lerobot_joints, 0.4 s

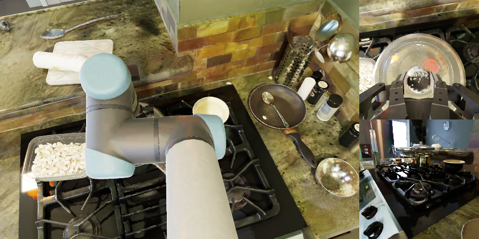R joints -193 -88 111 -133 -89 -3, 570 14 238, 33 -5 -94, -16 -99 -1, 37. Camera 159 -3 827, 53 -15 -83, -28 -96 0
{"j1.pos": -192.8, "j2.pos": -87.7, "j3.pos": 111.0, "j4.pos": -132.6, "j5.pos": -88.6, "j6.pos": -3.3, "grip.pos": 44}

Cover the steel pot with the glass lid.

{"j1.pos": -192.4, "j2.pos": -85.9, "j3.pos": 112.6, "j4.pos": -136.0, "j5.pos": -88.8, "j6.pos": -2.9, "grip.pos": 20}
